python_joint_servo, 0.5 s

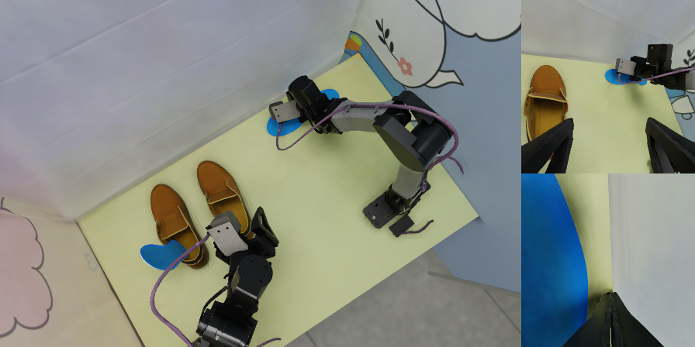R joints 10 109 47 10 12 -76, 422 -269 12, 63 -9 -77, 76 -11 64, 0. L joints -62 58 59 -36 -19 -49, 197 57 290, 65 -53 -55, -26 -83 49, 61. Camera 160 53 1051, 13 -10 -99, -60 -80 0
right.servo_j([0.175, 1.905, 0.827, 0.172, 0.206, -1.321])
right.gripper.move(0.000)
left.servo_j([-1.079, 1.019, 1.025, -0.627, -0.326, -0.851])
left.gripper.move(0.061)

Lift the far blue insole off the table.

right.servo_j([0.212, 1.798, 0.751, 0.010, 0.194, -1.259])
left.gripper.move(0.060)
